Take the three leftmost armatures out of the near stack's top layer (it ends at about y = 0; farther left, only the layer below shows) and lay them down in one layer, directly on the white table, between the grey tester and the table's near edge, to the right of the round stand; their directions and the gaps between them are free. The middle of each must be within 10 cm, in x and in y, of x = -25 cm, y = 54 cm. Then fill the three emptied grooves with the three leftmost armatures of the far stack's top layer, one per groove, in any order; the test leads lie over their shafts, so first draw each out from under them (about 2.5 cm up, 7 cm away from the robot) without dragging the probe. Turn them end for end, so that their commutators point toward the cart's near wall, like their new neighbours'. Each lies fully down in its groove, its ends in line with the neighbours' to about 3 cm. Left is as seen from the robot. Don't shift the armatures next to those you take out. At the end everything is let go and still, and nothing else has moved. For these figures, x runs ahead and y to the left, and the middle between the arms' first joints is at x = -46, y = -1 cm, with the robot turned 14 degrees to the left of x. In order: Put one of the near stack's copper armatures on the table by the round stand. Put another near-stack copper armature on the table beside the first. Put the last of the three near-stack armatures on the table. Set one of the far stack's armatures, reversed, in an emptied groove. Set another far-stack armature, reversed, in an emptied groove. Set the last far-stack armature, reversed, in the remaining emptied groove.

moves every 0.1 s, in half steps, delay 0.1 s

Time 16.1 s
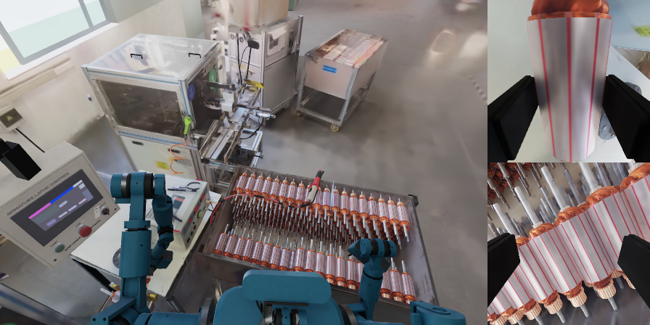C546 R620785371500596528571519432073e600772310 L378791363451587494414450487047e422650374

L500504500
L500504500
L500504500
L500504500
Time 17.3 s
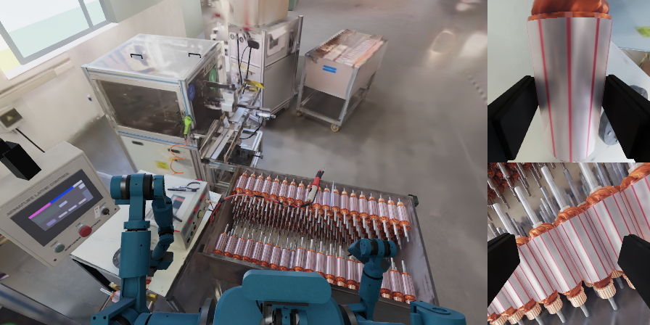C546 R620785371500596528571519432073e600772310 L378793363451587494414450487047e421652375

L500500500
hold
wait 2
L500500500500500500514
L500500500500500500510
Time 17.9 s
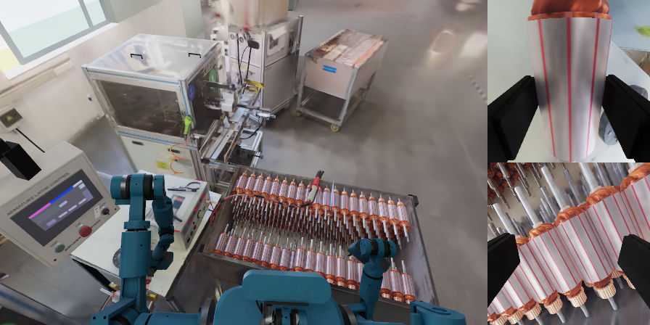C546 R620785371500596528571519432073e600772310 L378793363451587494414450487048e421653375

L500500500500500500507
hold
hold
hold
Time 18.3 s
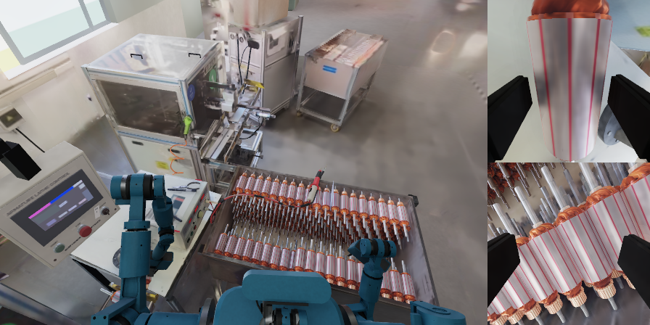C546 R620785371500596528571519432073e600772310 L378793363450587494414450487057e420650374

hold
L506474500
L512448501
L531428511498502500500
L547414514494506502500
L561414521492508502500
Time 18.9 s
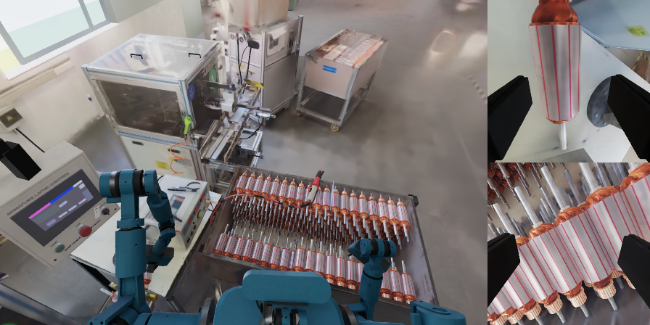C546 R620785371500596528571519432073e600772310 L383779364448585492415448490057e418640369

L571416525492510504500
L575416525490510504500
L575416525490512504500e510456467
L573418525490512504500
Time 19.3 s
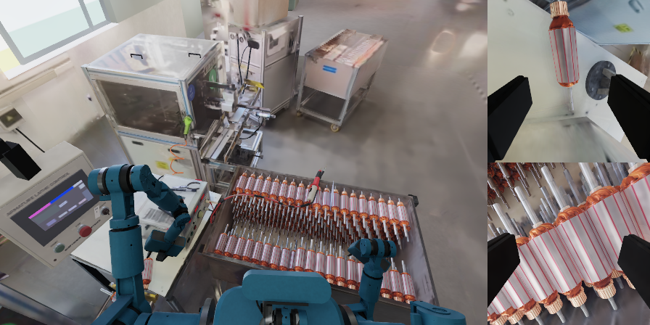C546 R620785371500596528571519432073e600772310 L398761368444582489417444500057e420628362

L573418525488512505500
L573418527490510504500
L573418525490510504500
L561432519492510504500
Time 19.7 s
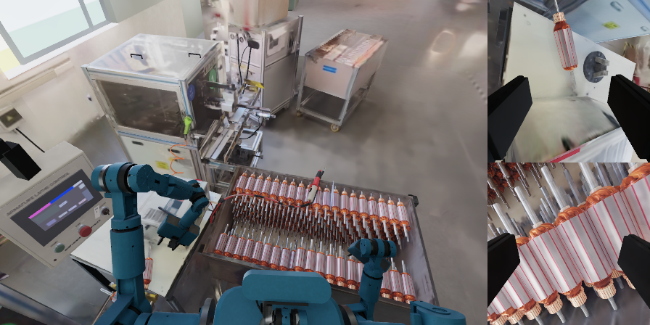C546 R620785371500596528571519432073e600772310 L413743373440579486420442512057e425622356

L551446518494508502500
L527470511
L508494504
hold
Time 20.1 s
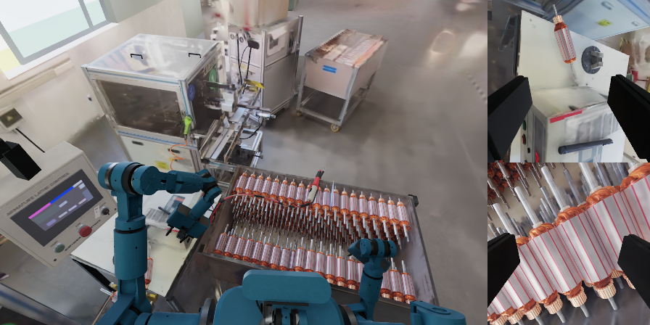C546 R620785371500596528571519432073e600772310 L419736375439578487421441517057e429620354

hold
L516514507500502496500e504508506
L559552525499508484500e513532523
L618600545499514470500e526566545
L679640552498518456500e537600560
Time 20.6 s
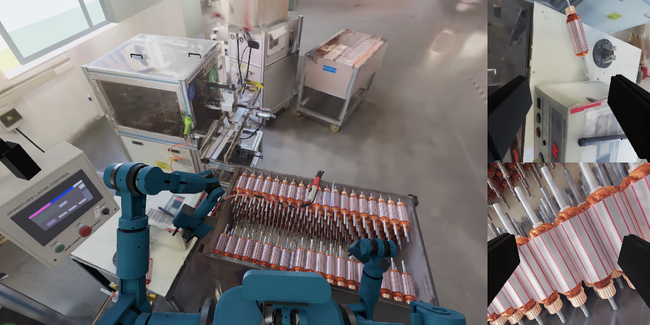C546 R620785371500596528571519432073e600772310 L428744379445583489417448520057e431625357

L732664543497520442500e543626564
L773670523497516434500e549648560
L800656502497512428500e552664548
L806628484497506426500e550670532
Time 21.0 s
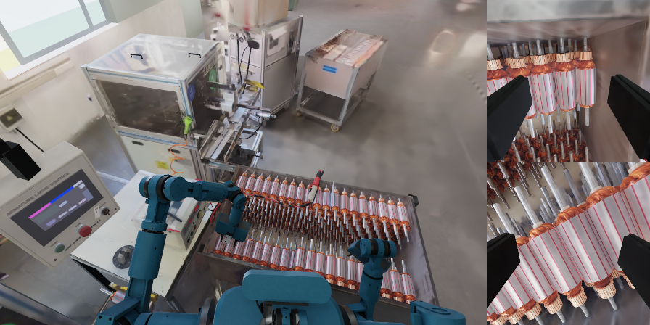C546 R620785371500596528571519432073e600772310 L489781388493600494406495533057e441656369

L787594477495496428500e547666514
L753562474495490436500e542652498
L703538480496486448500e535628488
L648520487496486460500e527596485
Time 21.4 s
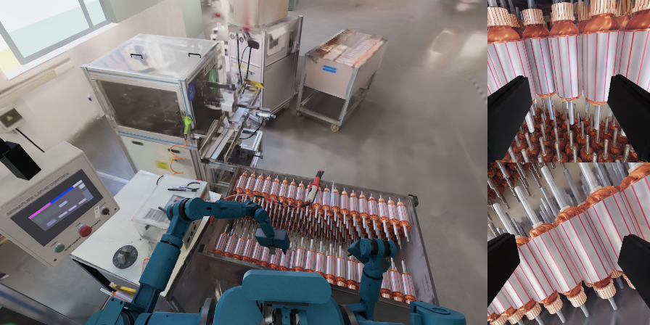C546 R620785371500596528571519432073e600772310 L538794385536593493411536529057e449682372

L582510492497490478500e516556489
L528504495498496492500e506522496
L506502498
hold
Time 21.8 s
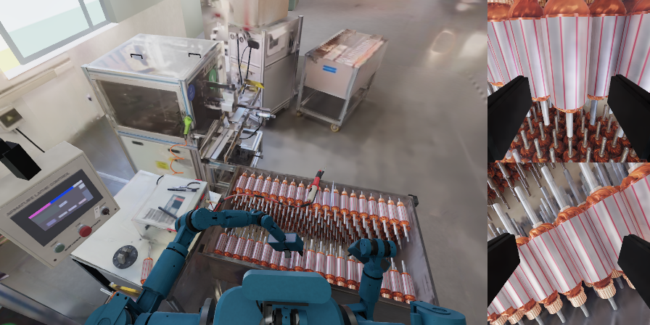C546 R620785371500596528571519432073e600772310 L554796384549587494416549523057e452694370

hold
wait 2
L504510498
L510518498
L514524495
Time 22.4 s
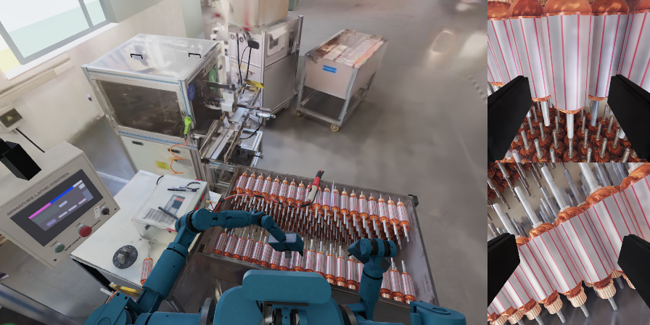C546 R620785371500596528571519432073e600772310 L555797384550587494416550523057e453696369

L516526495
L510516498
L508514498
L510516498500502500500
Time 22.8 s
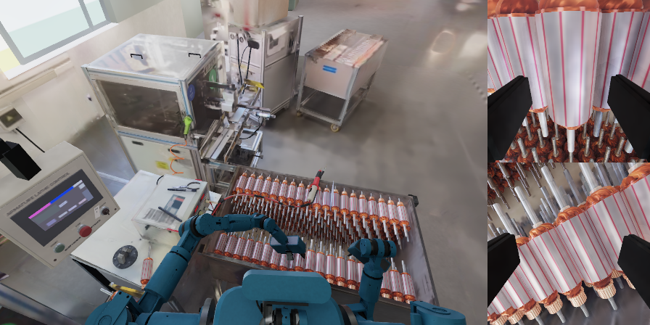C546 R620785371500596528571519432073e600772310 L557801384550586494416550523057e456700367

L510516496
L508514496
L506512496
L504508498
